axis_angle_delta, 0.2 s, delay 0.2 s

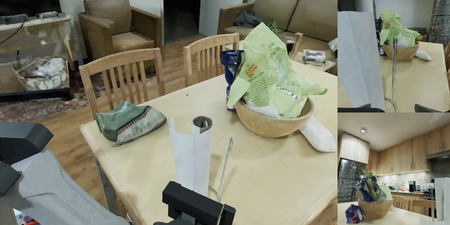R 385 -173 140, 91 40 -6, 41 -91 0, 74. Camera 134 -363 603, 49 64 -59, 79 -61 0

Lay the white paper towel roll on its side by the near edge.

position: 0.9 -0.7 -0.7; rotation: 0.44 -0.63 0.64 3.6
